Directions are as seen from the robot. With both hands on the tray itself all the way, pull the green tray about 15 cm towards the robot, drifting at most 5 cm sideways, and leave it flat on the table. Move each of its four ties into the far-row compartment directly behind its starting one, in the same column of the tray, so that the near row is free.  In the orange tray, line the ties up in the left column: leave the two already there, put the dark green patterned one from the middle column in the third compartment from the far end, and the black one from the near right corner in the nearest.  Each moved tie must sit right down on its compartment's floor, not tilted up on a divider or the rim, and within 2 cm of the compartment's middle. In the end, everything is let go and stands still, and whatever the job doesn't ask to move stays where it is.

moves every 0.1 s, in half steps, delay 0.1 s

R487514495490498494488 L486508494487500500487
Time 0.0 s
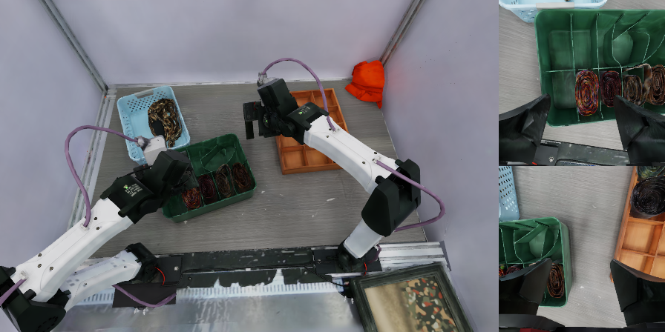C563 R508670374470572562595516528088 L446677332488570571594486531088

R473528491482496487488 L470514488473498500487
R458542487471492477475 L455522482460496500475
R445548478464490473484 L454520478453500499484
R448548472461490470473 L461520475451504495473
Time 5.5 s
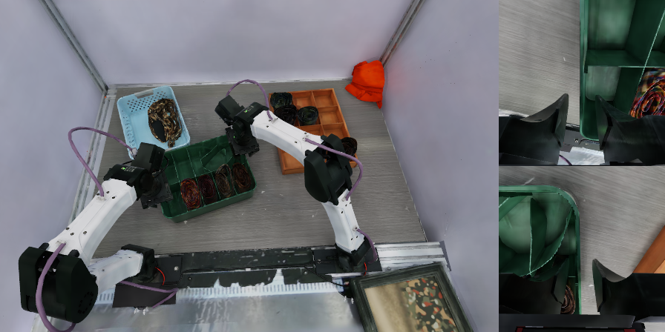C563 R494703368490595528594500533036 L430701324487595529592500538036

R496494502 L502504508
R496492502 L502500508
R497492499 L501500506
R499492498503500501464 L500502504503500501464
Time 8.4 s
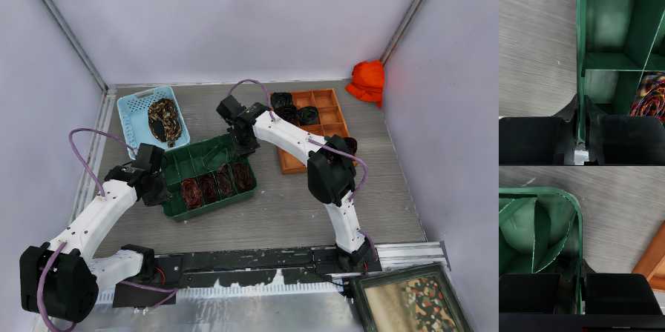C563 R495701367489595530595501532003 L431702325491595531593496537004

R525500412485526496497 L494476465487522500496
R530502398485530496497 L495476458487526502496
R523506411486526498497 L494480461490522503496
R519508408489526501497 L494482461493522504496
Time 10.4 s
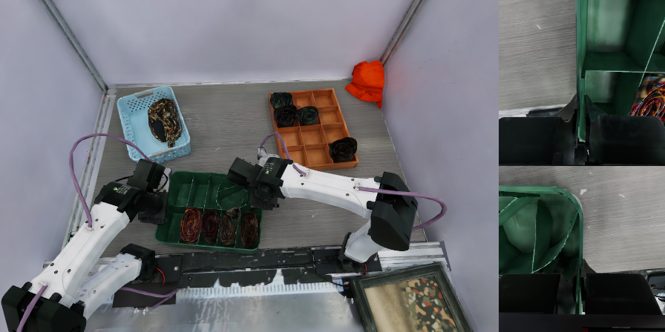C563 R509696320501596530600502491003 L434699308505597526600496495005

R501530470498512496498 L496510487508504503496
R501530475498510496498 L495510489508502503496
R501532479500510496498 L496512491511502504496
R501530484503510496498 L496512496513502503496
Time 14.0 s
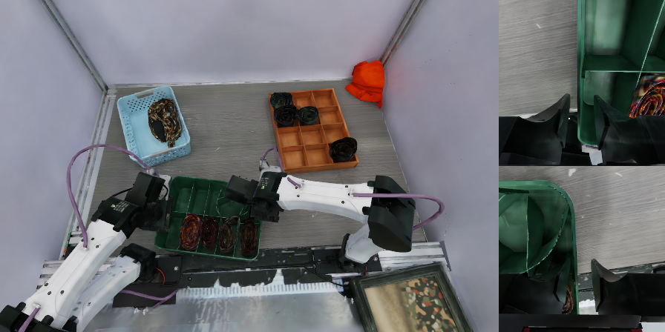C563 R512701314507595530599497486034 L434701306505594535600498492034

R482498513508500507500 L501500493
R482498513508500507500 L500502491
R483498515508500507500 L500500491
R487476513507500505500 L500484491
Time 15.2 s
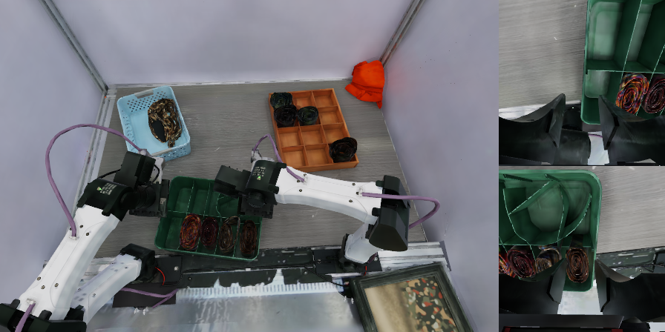C563 R503686311500596527599503488043 L432687312503594535600499495047

R478506433468502498507 L500498513497506499507
R474502439471502501500 L502496517
R479500448474504502500 L503498514
R483504457481504503500 L504500512
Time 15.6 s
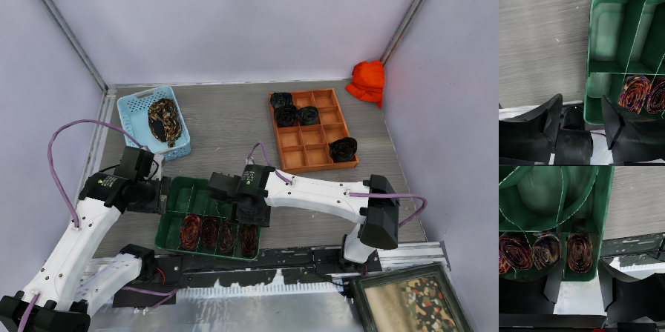C563 R500689305502599516599500488051 L432686314503594533600499494054

R489508465485504501500 L504500509
R492512470489504501500 L505500506
R494516474491502500500 L505500506
R495520476490502498500 L505500506
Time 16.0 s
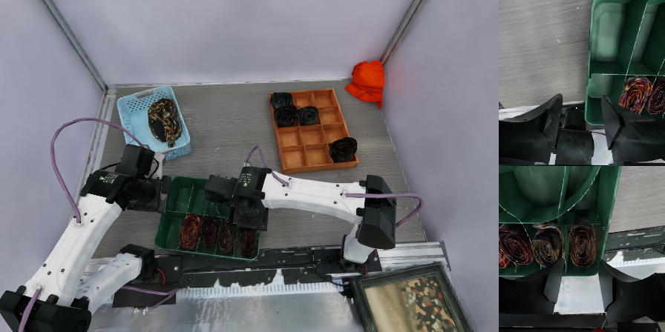C563 R498689302501599512599501488051 L431687315503595532600500493054

R497526475490502498500 L504500504
R498522479492504497500 L502500504
R501518479492504497500
R500510482493502499500
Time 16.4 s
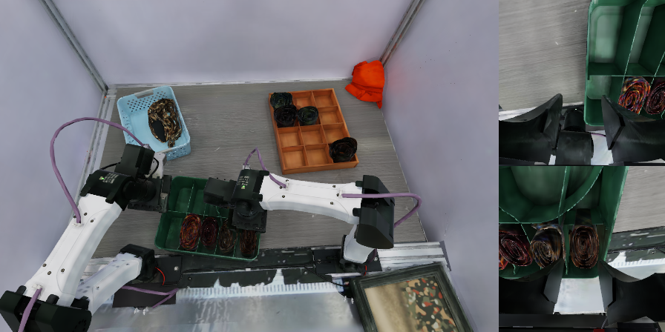C563 R498691301501599511599500488051 L432687315504594533600498492054

R503508483493502499500
R503508483494502496500
R505508482494502496500
R504506485494502496500
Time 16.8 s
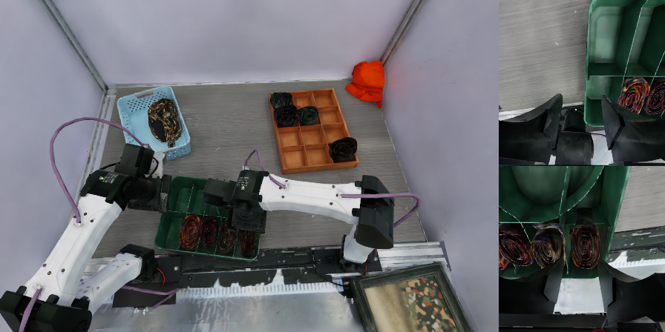C563 R497692300500599510599501487051 L432687316504594533600498492054

R505506488
R505504493
R504502498
hold
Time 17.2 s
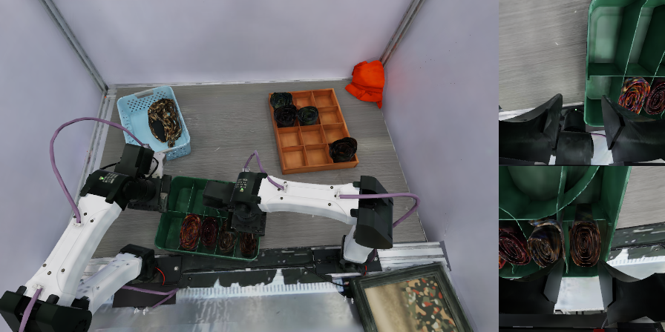C563 R497692299501600508599500487051 L432687316504594533600498492054

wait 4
R504506503
R506512504
R506520504
R502522504
R501520506
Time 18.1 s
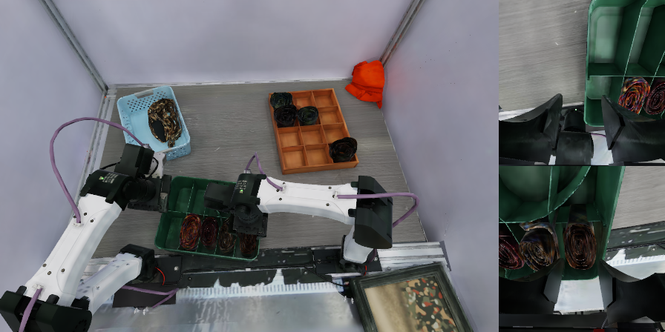C563 R500695298504600507599496487051 L432687316504594533600498492054

R501518506503500505500
R501514506503500505500
R499508507503500505500
R499502507
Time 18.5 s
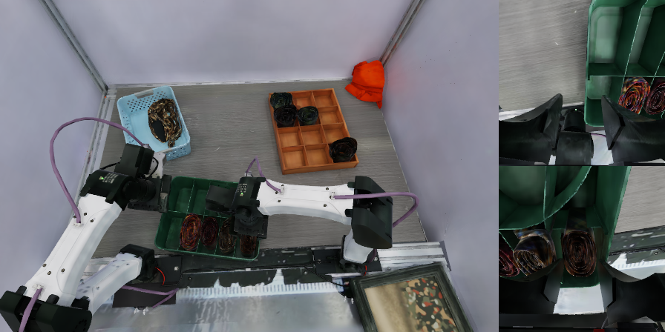C563 R499698298504600507599497486051 L432687316504594533600498492054

R501502506
R501504506
R501506506
R501508506
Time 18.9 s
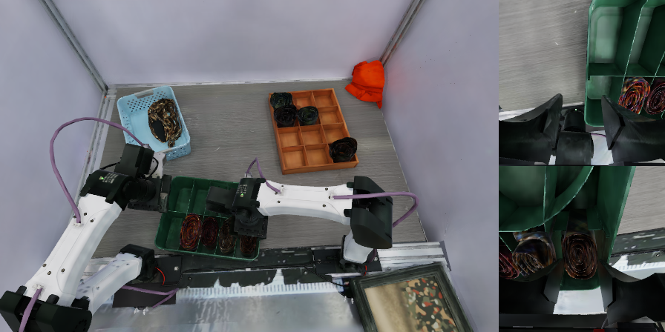C563 R499699298503600507599498486051 L432687316504594533600498492054

R501510506
R503512505
R503508505
R504504507
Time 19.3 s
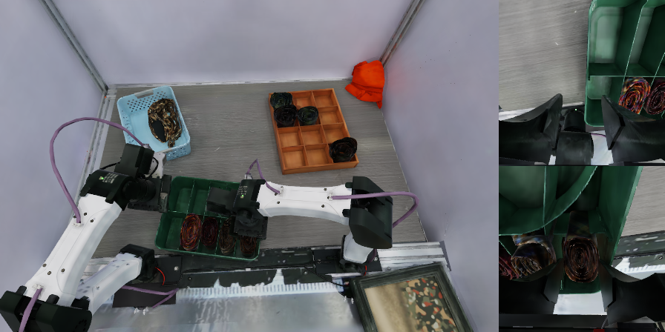C563 R499701298502600507599499486051 L432687316504594533600498492054

R504500507
R505500506
R504500504
R504500504
R504498504
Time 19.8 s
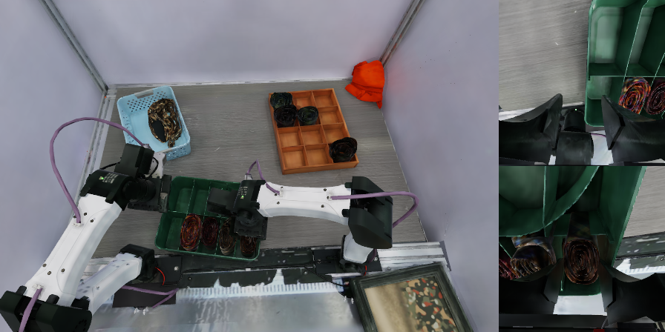C563 R499702298502600507599499486051 L432687316504594533600498492054

R504496504
R504496503
R504496503
R504496503
R504496503
R504496503
R504496503
R502496504
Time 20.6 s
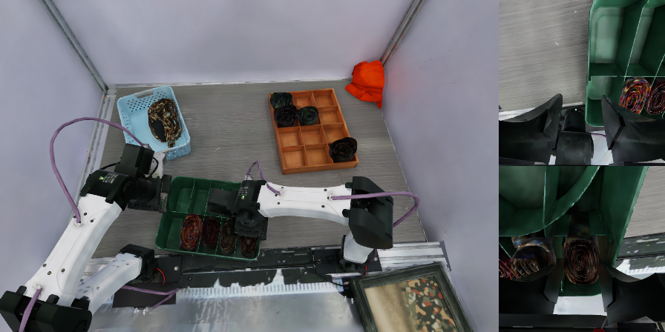C563 R499702298501600508599500487051 L432687316504594533600498492054

hold
hold
R501500502500500500475
R501500502500500500475
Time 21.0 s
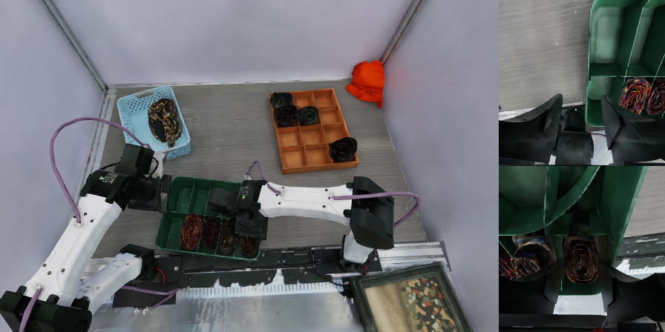C563 R499701298502600508599499487046 L432687316504594533600498492054

R499500503500500500481
R496500502501500502487
R496500500501500502487
R496500500501500502487
R496484496
R498468492
R500442491
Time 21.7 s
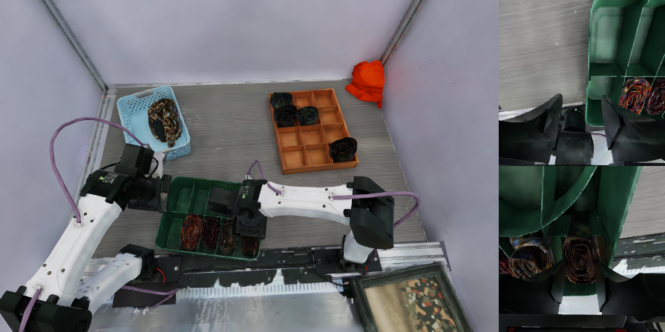C563 R500701298502600508599499487040 L432687316504594533600498492054

R498420492
R504392494
R503378492
R507388505
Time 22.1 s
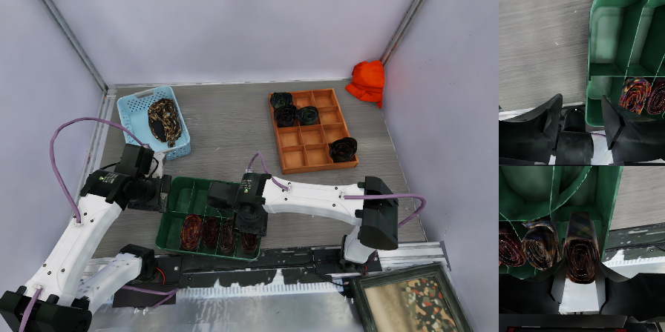C563 R500691299501600508599500487040 L432687315504594533600498492054

R511406517
R518444545
R519472569
R512490579
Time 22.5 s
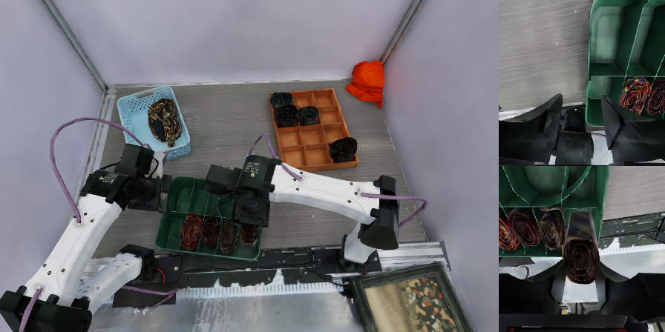C563 R500677302500600509599502486040 L432687315504594533600498492054

R502500577
R493506566497494499490
R490508556497492499490
R488506548498494501490
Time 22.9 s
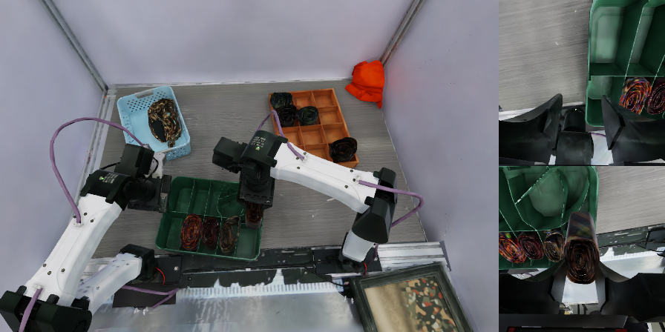C563 R504676316502600508599499484040 L432687315504594533600498492054

R485504541498494501490
R483504529
R484508521
R486514516
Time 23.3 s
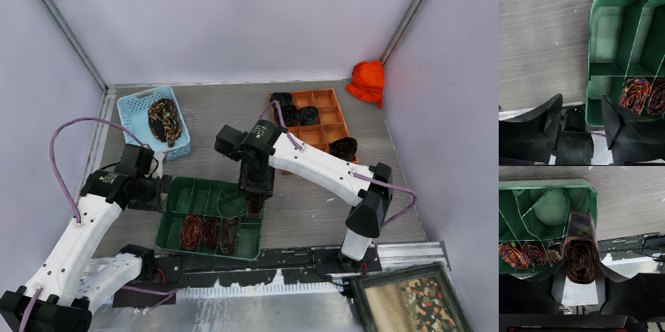C563 R504676320502600509599499486040 L432687315504594533600498492054

R486516516
R485520519
R485524519
R482526518
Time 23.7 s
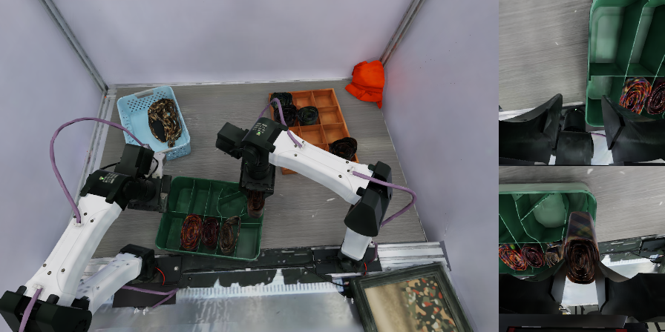C563 R504677322502600508599499486040 L432687315504594533600498492054

R482524513
R482522509
R483520506
R485520505
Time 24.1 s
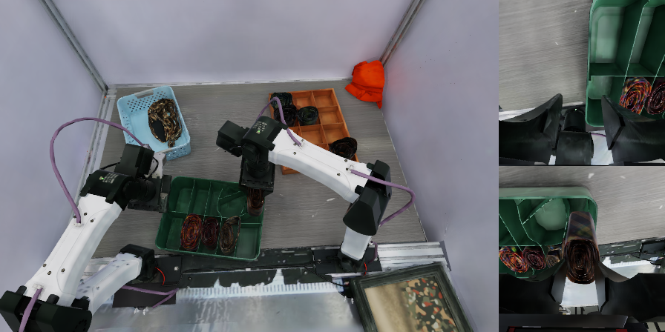C563 R504677323502600509599499487040 L432687315504594533600498492054

R485520505
R485520505
R487518504
R489510501
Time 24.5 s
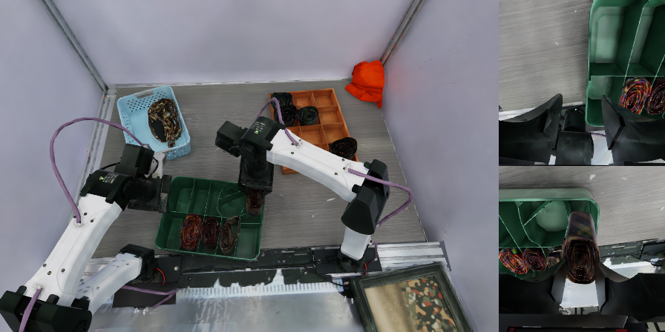C563 R503679324503600508599499487040 L432687315504594533600498492054

R493502499
R496498497
R498496496
R498498496
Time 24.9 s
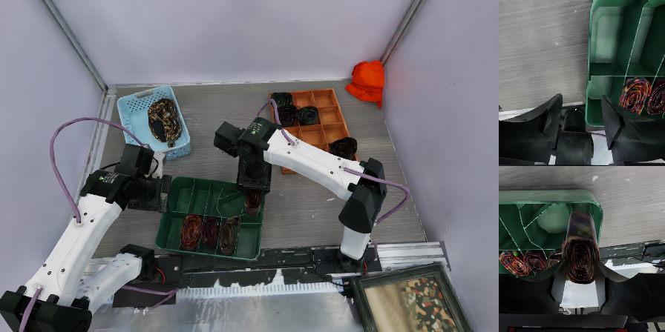C563 R502680324502600508599499487040 L432687315504594533600498492054

hold
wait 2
R501506502
R500516504
R500528504
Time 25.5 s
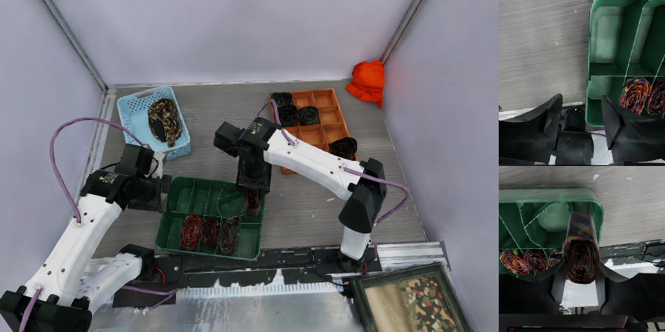C563 R502680324502600507599499487040 L432687315504594533600498492054

R500536504
R497548504
R496556504
R494558505
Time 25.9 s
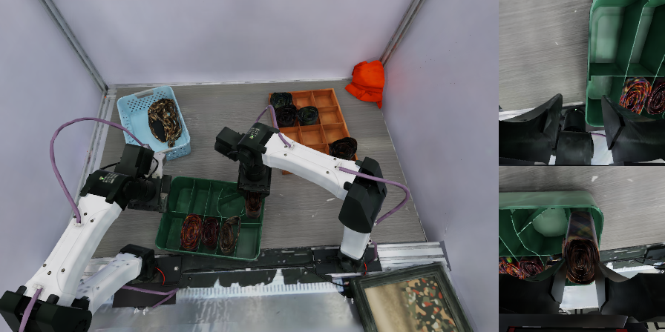C563 R503688324504600506599497487040 L432687315504594533600498492054

R492550506504500507490
R489540510504500507490
R491524509504500507490
R491518509505500506490
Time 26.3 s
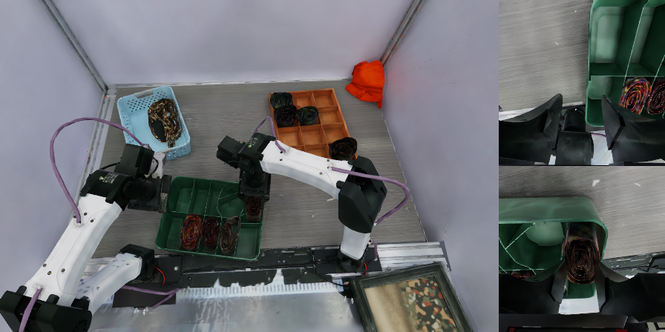C563 R503695324504600506599497487040 L432687315504594533600498492054

R495518507
R497520504
R497518504
R496516504
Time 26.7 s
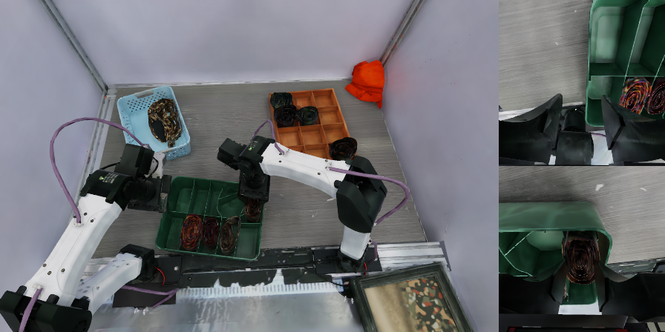C563 R503699324502600506599499487040 L432687315504594533600498492054

R497516504
R497516504
R499512503
R499506503
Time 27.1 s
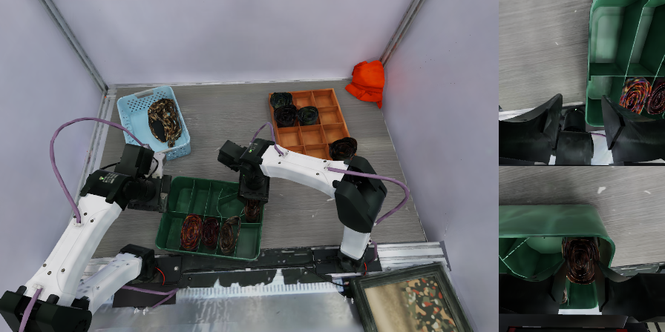C563 R502700324501600507599500487040 L432687315504594533600498492054

R501504502500500500514
R501504502500500500511
R503504501499500498509
R503504501
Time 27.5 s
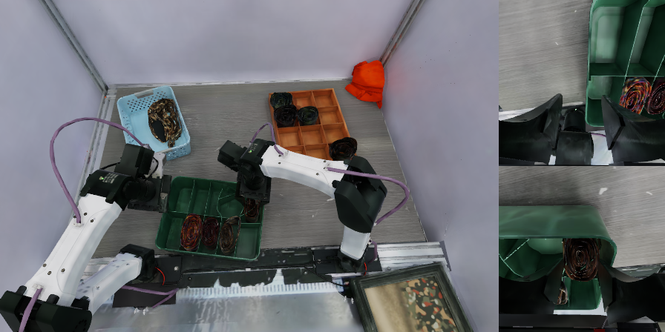C563 R502701324501600507599500487051 L432687315504594533600498492054

R503504501
R503504501
hold
hold
hold
